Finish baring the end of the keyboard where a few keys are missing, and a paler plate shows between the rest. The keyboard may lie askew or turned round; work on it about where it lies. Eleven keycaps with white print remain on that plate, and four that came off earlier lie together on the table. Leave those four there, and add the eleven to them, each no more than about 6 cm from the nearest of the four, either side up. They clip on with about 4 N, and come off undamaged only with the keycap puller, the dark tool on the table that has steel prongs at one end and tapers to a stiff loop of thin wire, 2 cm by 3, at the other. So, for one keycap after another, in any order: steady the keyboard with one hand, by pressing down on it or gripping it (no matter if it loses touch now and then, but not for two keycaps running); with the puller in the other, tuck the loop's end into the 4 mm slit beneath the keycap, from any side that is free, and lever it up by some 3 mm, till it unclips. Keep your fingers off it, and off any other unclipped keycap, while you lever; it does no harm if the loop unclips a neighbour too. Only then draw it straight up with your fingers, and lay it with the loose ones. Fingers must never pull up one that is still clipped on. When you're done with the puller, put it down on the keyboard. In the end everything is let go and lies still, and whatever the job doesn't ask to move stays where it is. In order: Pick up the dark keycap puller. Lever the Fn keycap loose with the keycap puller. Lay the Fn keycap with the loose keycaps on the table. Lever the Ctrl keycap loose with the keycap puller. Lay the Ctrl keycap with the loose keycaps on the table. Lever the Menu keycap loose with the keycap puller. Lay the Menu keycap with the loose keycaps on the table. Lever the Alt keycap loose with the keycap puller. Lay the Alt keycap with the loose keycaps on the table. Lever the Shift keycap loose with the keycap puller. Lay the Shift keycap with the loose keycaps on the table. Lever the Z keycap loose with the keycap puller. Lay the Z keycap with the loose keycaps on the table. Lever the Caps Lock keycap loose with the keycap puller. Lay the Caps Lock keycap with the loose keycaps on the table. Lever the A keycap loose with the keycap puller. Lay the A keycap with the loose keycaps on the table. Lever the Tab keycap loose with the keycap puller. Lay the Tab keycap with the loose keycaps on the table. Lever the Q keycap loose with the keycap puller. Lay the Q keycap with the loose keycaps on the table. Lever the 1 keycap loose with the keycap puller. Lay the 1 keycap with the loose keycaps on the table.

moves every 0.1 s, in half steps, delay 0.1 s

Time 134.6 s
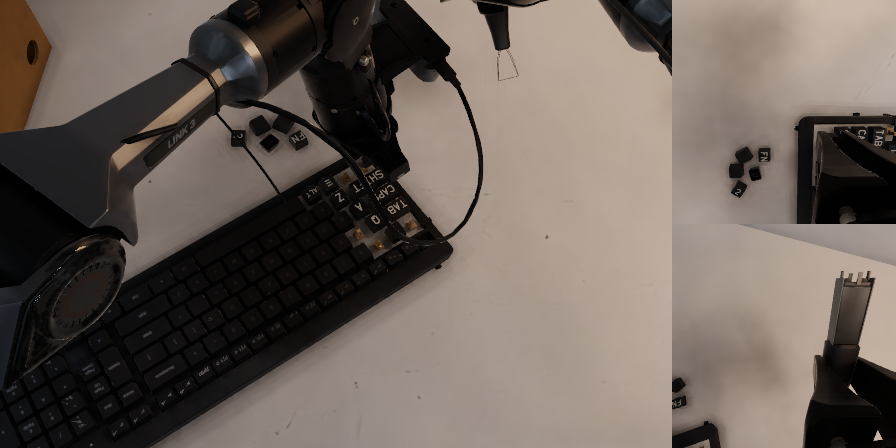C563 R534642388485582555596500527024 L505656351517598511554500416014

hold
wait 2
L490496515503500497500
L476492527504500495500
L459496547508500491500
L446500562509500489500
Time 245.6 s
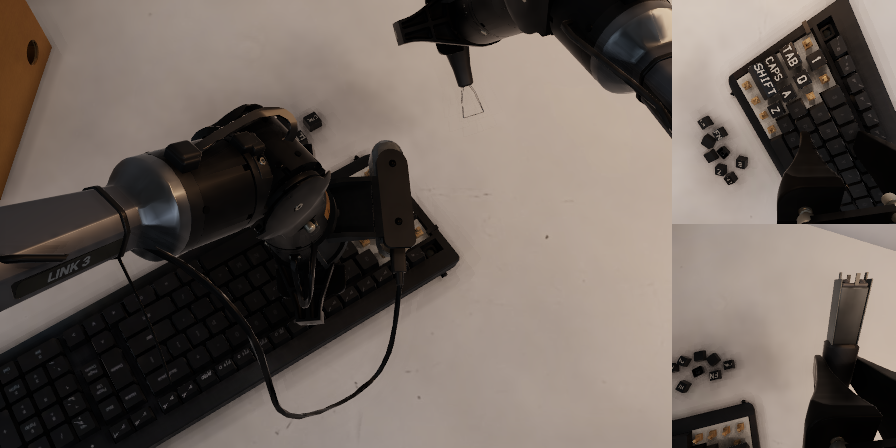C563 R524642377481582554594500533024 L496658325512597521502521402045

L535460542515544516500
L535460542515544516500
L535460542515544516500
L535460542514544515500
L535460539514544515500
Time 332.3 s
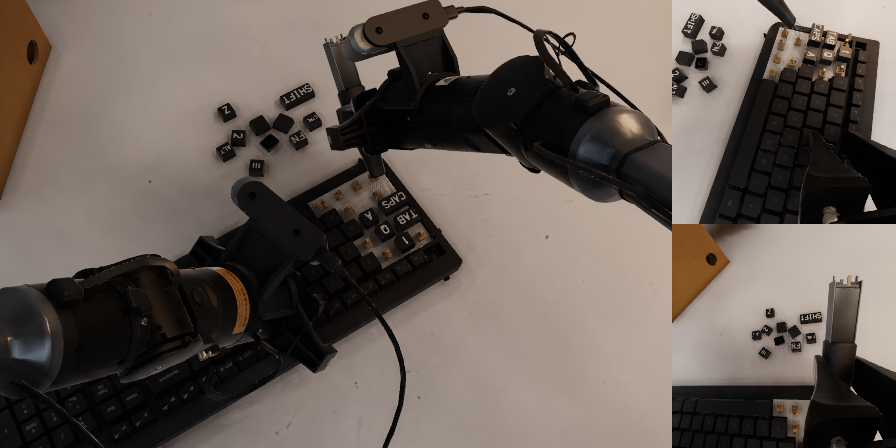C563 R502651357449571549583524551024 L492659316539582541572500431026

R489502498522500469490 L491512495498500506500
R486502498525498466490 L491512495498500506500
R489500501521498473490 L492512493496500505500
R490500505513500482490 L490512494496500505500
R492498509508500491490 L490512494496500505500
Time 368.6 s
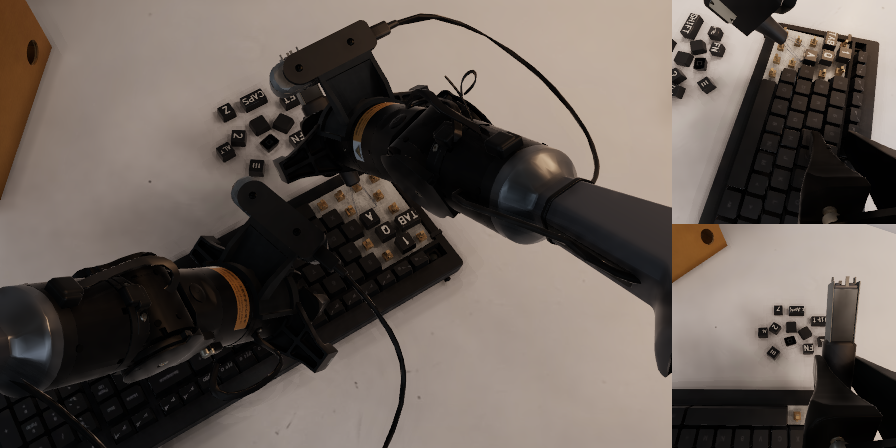C563 R495650354464572559585500552024 L492659316540582540572499431026

R498476506 L491512492498500506500
R498478506 L491512492496500507500
R498482506 L491512492495500506500
R496488505 L491512492496500505500
R496492505 L491512492496500505500
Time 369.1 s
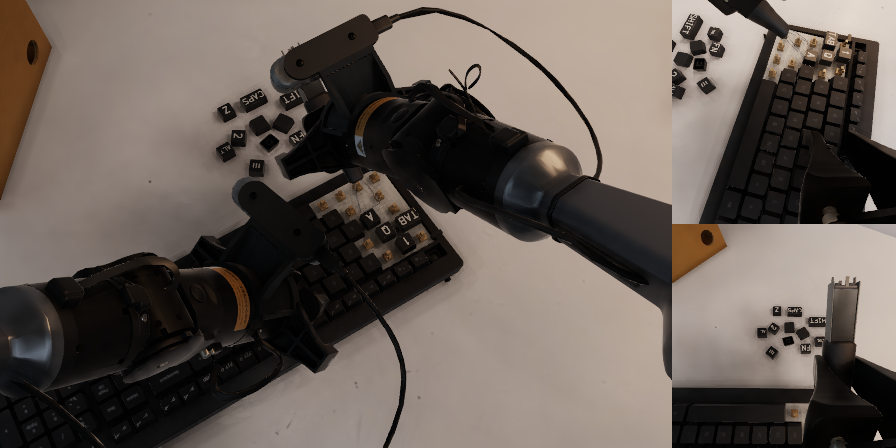C563 R495649354465573559585499552024 L492659316540582540572499430026

R492490506 L491512492495500506500
R492492506 L491512492496500507500
R493492505 L491512492498500506500
R493492505 L491512492496500505500
R493494505 L491512492498500506500
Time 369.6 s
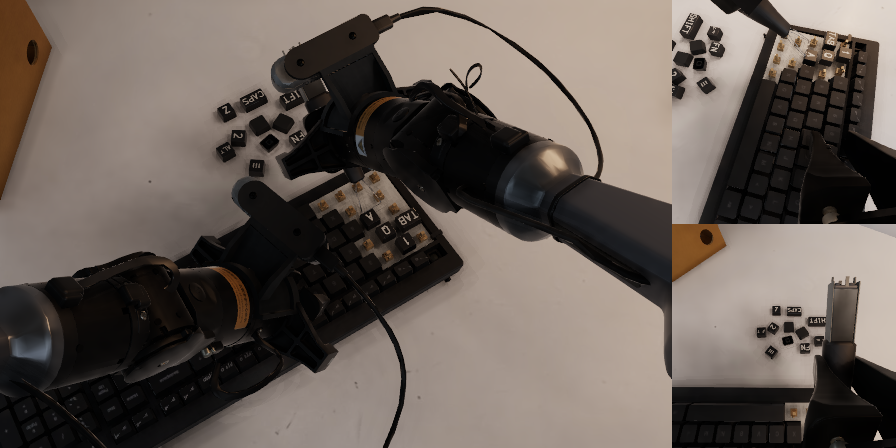C563 R495649354465573559585499552024 L492659316540582540572499431026

R497496503 L491512492496500507500
R499498502 L491512492495500506500
L491512492495500506500
L491512492498500506500
L491512492498500506500
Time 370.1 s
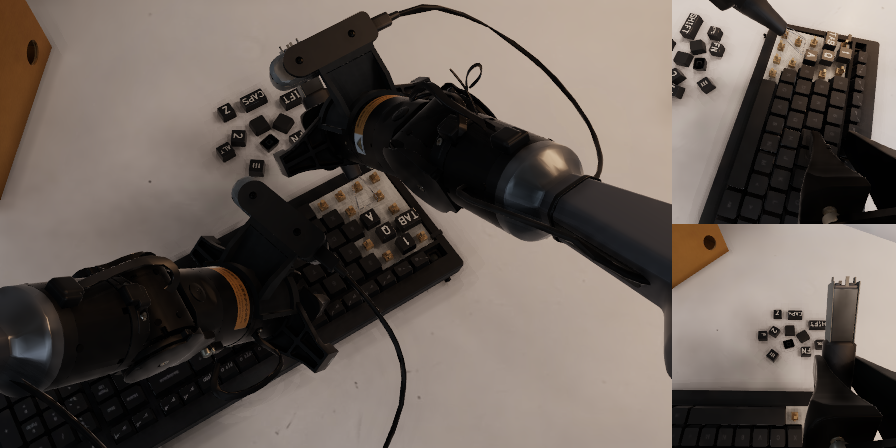C563 R495648355464571560585499552024 L492659316540582540572499431026

L491512492498500506500
L491512492496500507500
L491512492495500506500
L491512492495500506500
L491512492496502507500
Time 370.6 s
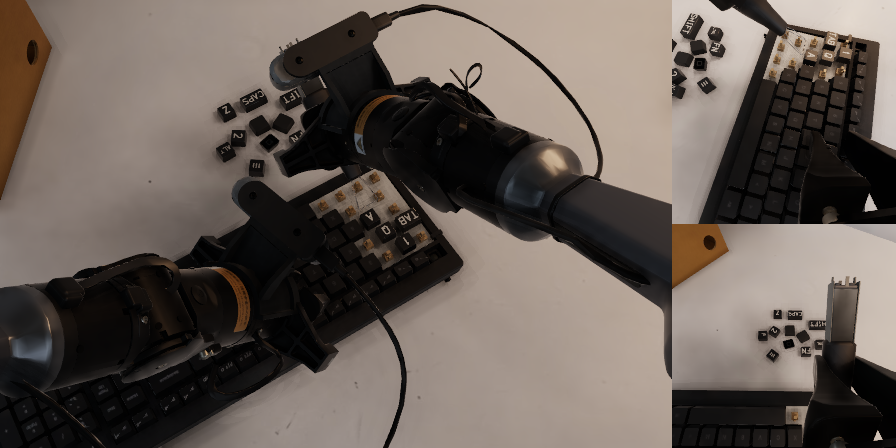C563 R495648355464571560585499552024 L492659316540582540572499431026

L491512492498502506500
L491512492498500506500
L491512492496500507500
L491512492495500506500
L491512492496500505500
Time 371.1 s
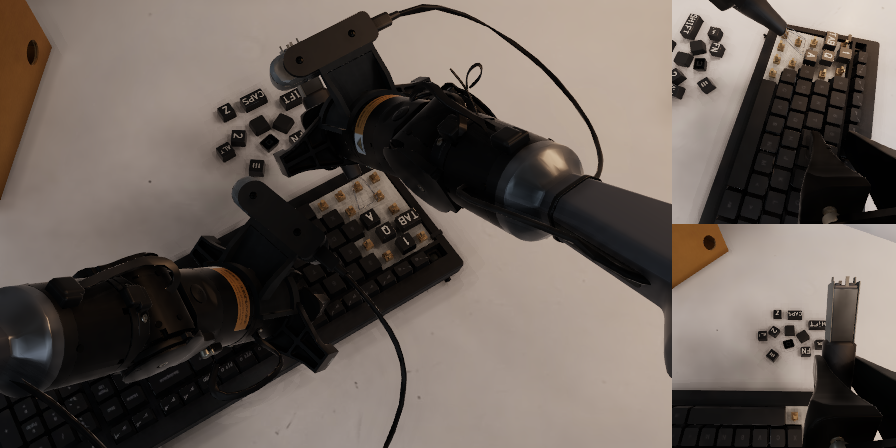C563 R495648355464571560585499552024 L492659316540582540572499431026

L491512492496502507500
L491512492496500507500
L491512492498500506500
L491512492496500505500
L491512492496500507500
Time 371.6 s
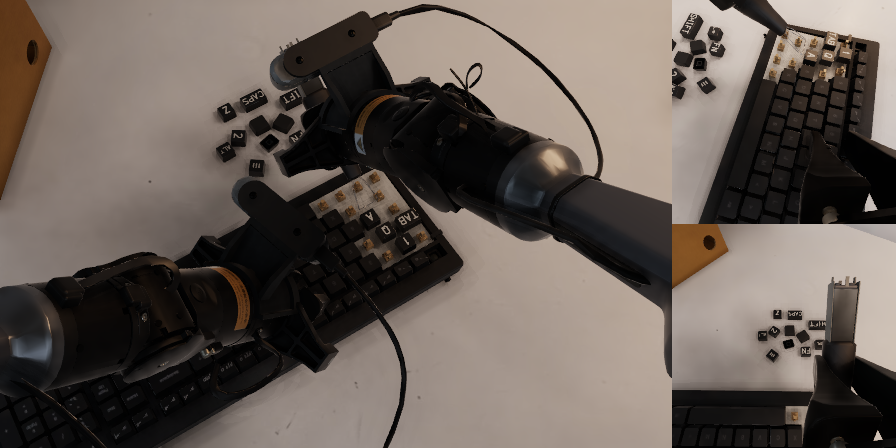C563 R495648355464571560585499552024 L492659316540582540572499431026

L491512492496502507500
L491512492495500506500
R502502501502500501490 L491512492496502507500
R502506501506502502490 L491512492498502506500
R502512501 L491512492498500506500
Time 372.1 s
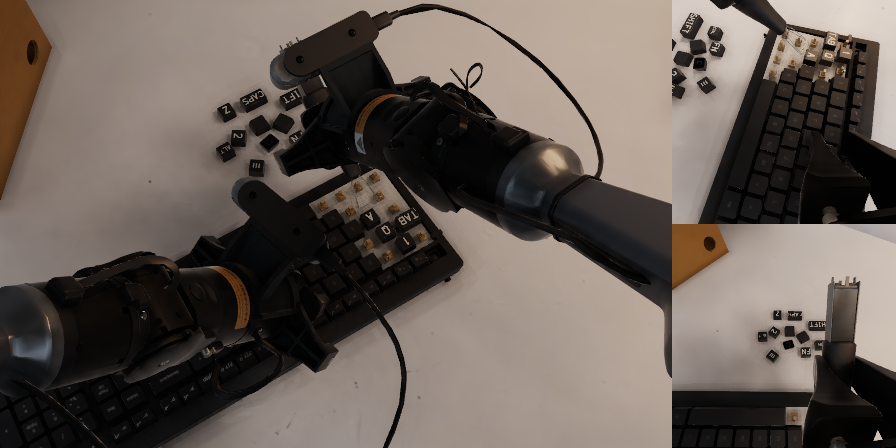C563 R495648355463571560585500552024 L492659316540582540572499431026

R501522498501500498490 L491512492496500507500
R500526494 L491512492495500506500
R501530493497496495490 L491512492496500505500
R501528493497498495490 L489512491496500507500
R502526491495498496490 L491512492496500507500
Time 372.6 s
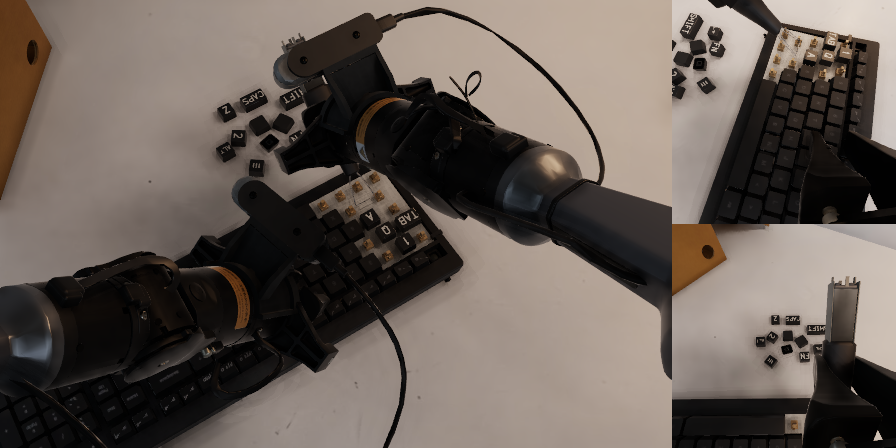C563 R495648356463569563586500551024 L492659316540582540572499431026

R502524491 L491512492496500505500
R504524490 L489512491498500506500
R505522488 L491512492496500507500
R505522488 L491512492495500506500
R505518488 L489512491495500506500
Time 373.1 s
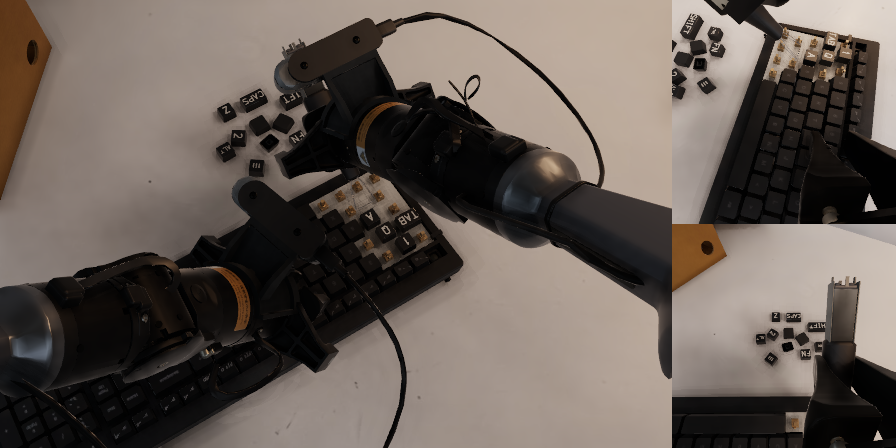C563 R495650355463569562586501551024 L492659316540582540572499431026

R505516488 L489512491498502506500
R505514488 L491512492498500506500
R506512487 L491512492496500507500
R505508488 L489512491495500506500
R504506490 L489512491495500506500
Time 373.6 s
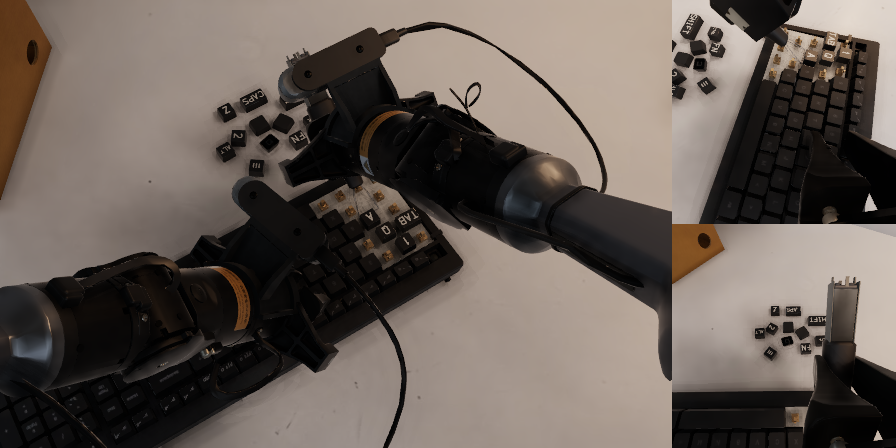C563 R496651354463570561586501551024 L492659316540582540572499431026

R502504491 L489512491496502507500
R501504493 L489512491498502506500
R502504494 L491512492498500506500
R501504493 L491512492496500507500
R502504494 L491510492496500505500
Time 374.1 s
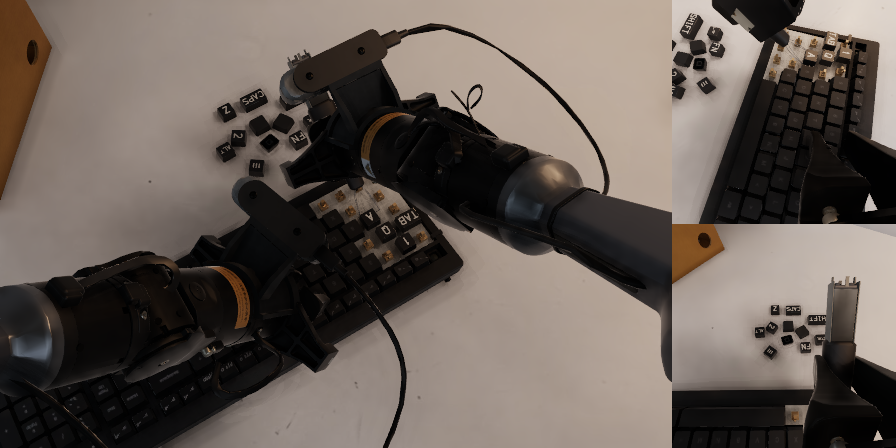C563 R496651354463570561586501551024 L492659316540582540572499431026

R501504496 L491510492496500505500
R500504497 L491512492498500506500
R500504497 L491512492498500506500
L491512492496500505500
L491512492496500505500
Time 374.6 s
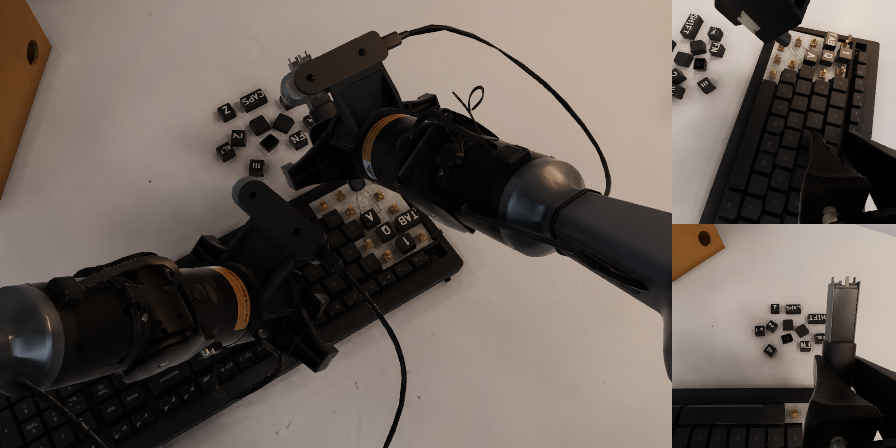C563 R496651354463570561586500551024 L492659316540582540572499431026

L491512492496502505500
L491512492498500506500
L491510492498500506500
L491510492498500506500
L491512492498500506500
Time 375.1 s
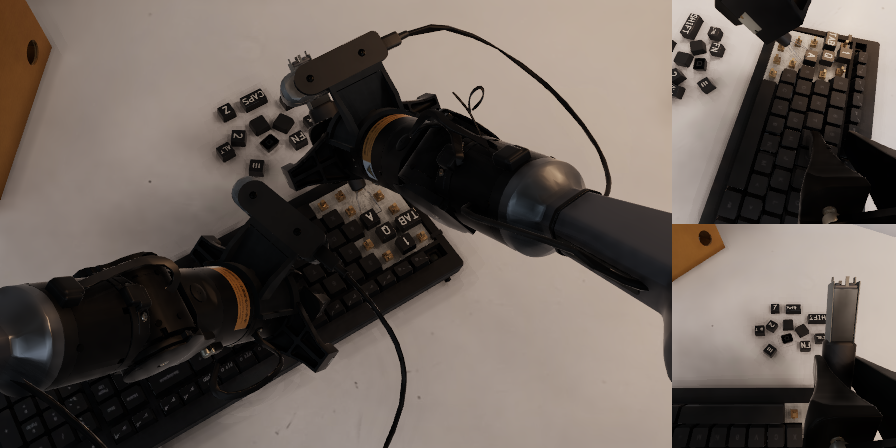C563 R496651354463570561586500551024 L492659316540582540572499431026

L491512492496500505500
L491512492496500505500
L491510492496502505500
L491512492496502505500
L491512492498502506500
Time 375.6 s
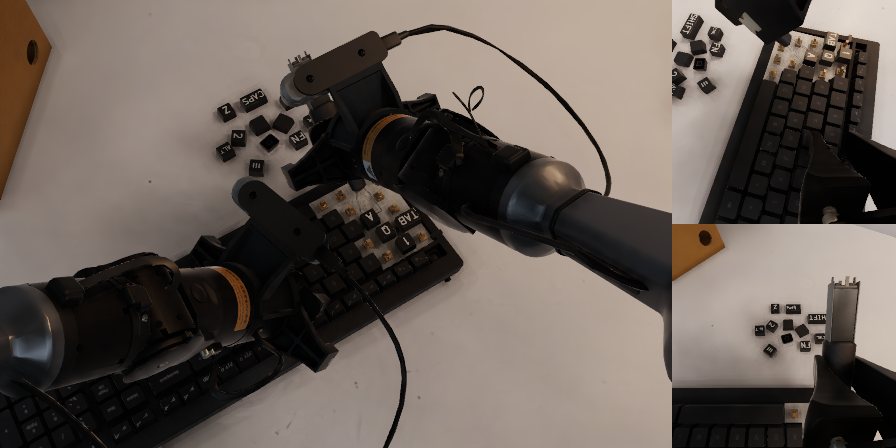C563 R496651354463570561586500551024 L492659316540582540572499431026

L491510492498500506500
L491510492496500505500
L491512492496500505500
L491512492496500507500
L491510492496500507500
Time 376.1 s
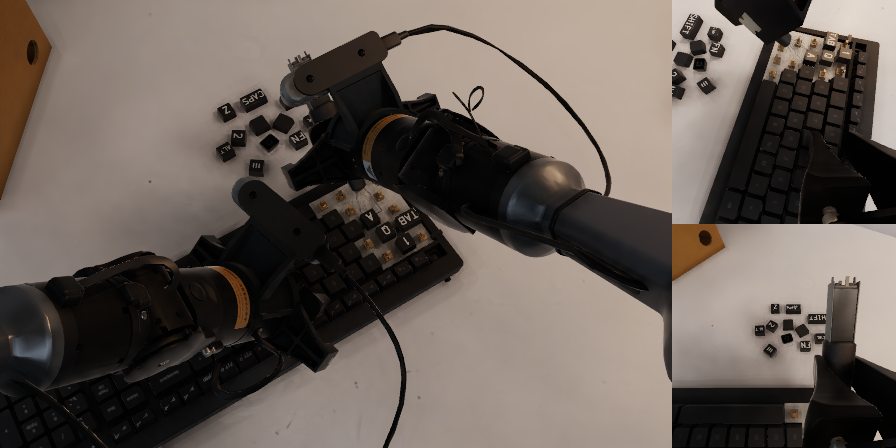C563 R496651354463570561586500551024 L492659316540582540572499431026

L491512492496500505500
L491512492496500505500
L491512492496500505500
R504502501495500506490 L491512492498500506500
R507500504492500509490 L491510492498500506500
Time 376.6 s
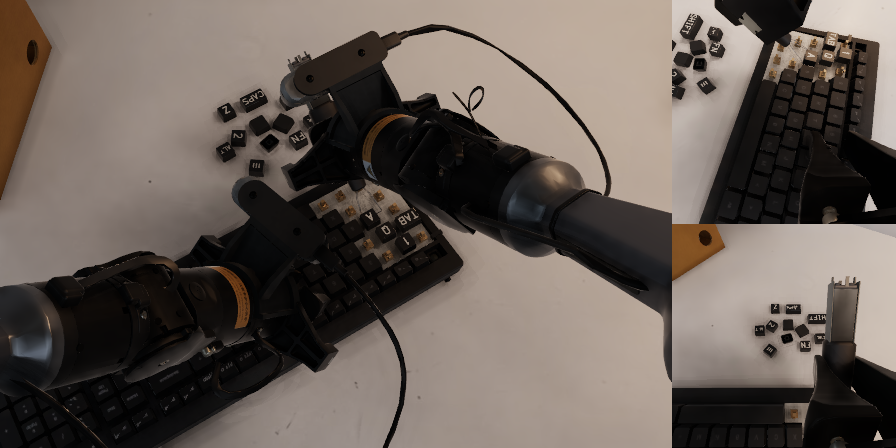C563 R496651354463570561586500552024 L492659316540582540572499431026

R507502504488500514490 L491512492496500505500
R509500505488502516490 L491512492495500506500
R512502505484500524490 L491510492496500505500
R513502506481500528490 L491510492498500506500
R510502504484500524490 L491510492498500506500
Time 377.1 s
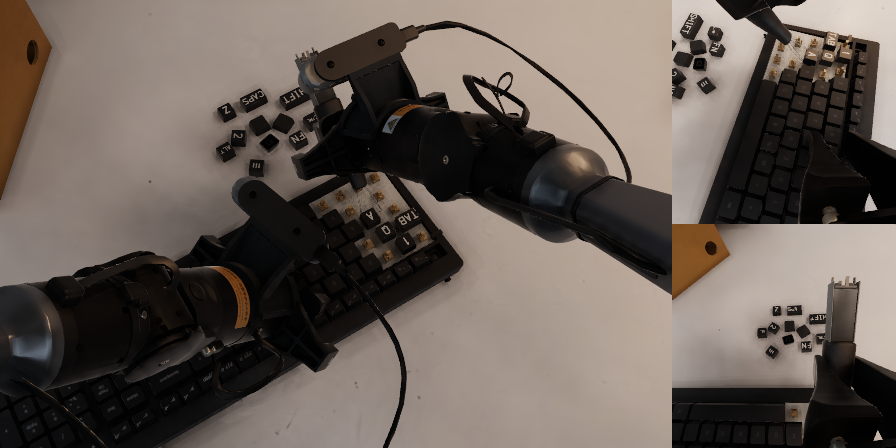C563 R497651354456570557585512551024 L492659316540582540572499431026

R505502504490498515490 L491512492498500506500
R493502499502498494490 L491512492496500505500
R487502497512500481490 L491512492496500505500
R487502497518500473490 L491512492495500506500
R484504494516498476490 L491510492496500505500
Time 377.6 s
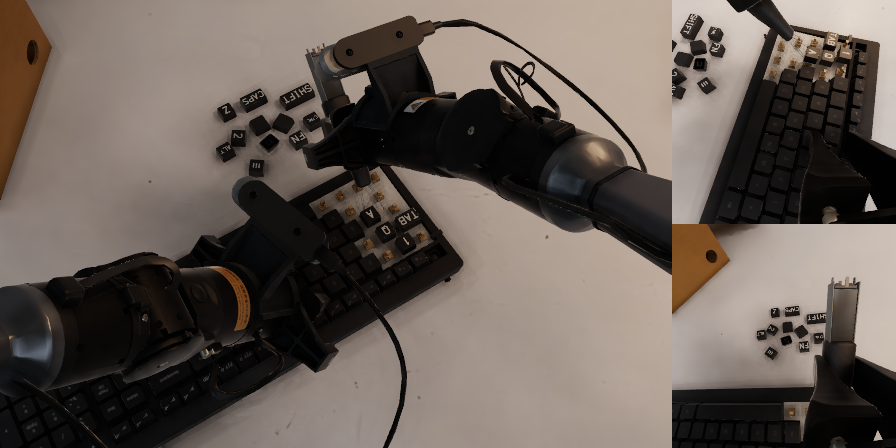C563 R498651355455570556585515550024 L492659316540582540572499431026

R486504495513498482490 L491510492498502506500
R490504496509500484490 L491512492498502506500
R490504502506500490490 L491510492498500506500
R492502506502500494490 L491510492498500506500
R494500510 L491512492498500506500
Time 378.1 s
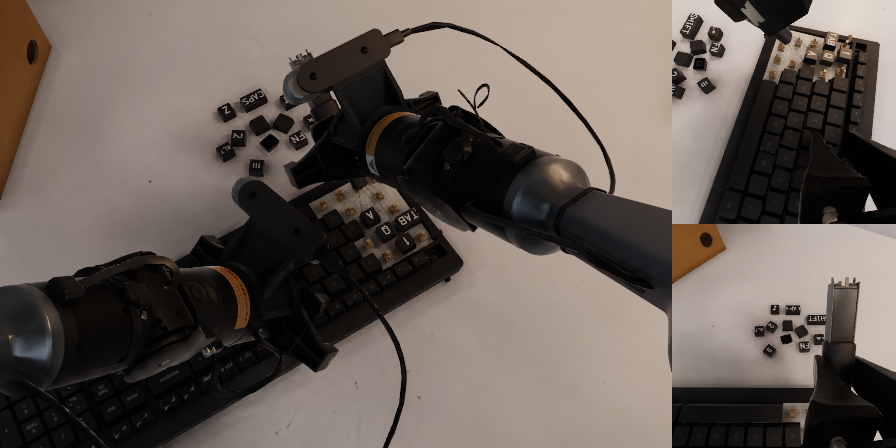C563 R496651354463570561586500552024 L492659316540582540572499431026

R491496513 L491512492496500505500
R492494512 L489512491495500506500
R492494512 L491510492496502505500
R492494509 L491512492498502506500
R492494509 L491512492498502506500
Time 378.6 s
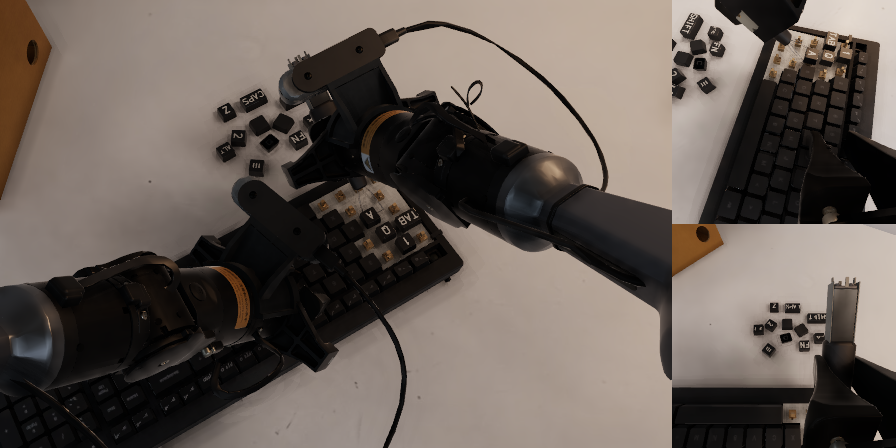C563 R496652354464571560586499552024 L492659316540582540572499431026

R492494509 L491510492498500506500
R492494509 L491510492498500506500
R492494509 L491512492498500506500
R495494506 L491512492496500505500
R496494505 L491510492496500505500
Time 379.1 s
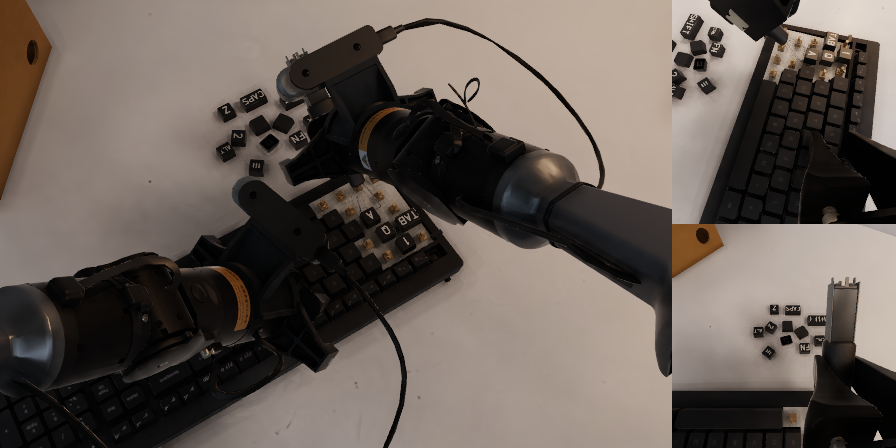C563 R496652355464571561586499552024 L492659316540582541572499431026

R496496502 L491512492496502505500
R496496502 L491512492495500506500
R497496503 L491512492496500507500
R499496502 L491510492498500506500
L491512492498500506500
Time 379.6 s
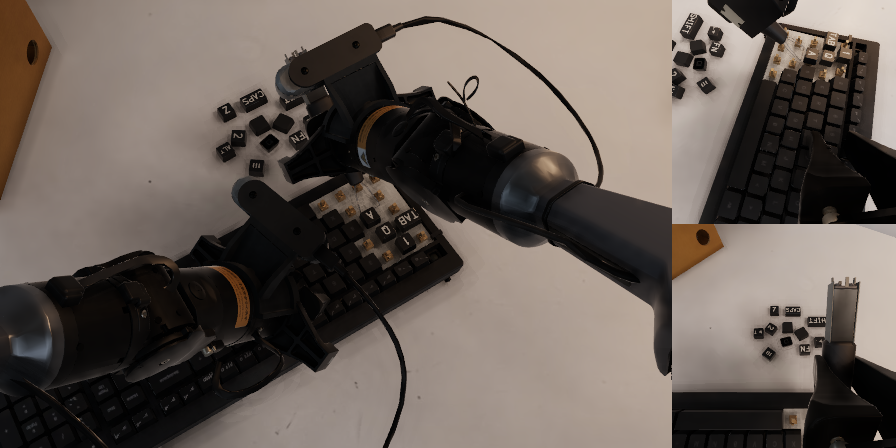C563 R495651355464571561586499552024 L492659316540582540572499431026

L489512491498500506500
L491510492496500505500
L491512492495500506500
L491510492496502505500
L489512491498502506500
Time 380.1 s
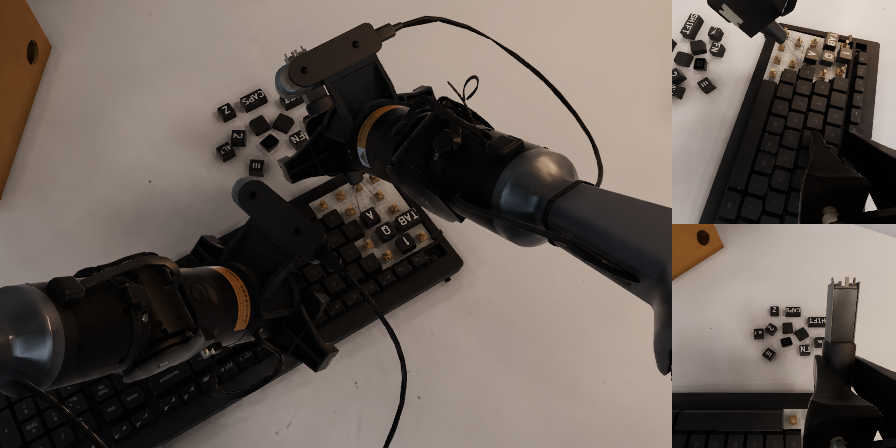C563 R495651355464571561586499552024 L492659316540582540572499431026

L489512491498502506500
L491512492498500506500
L491510492498500506500
L491510492496500505500
L491512492496500505500
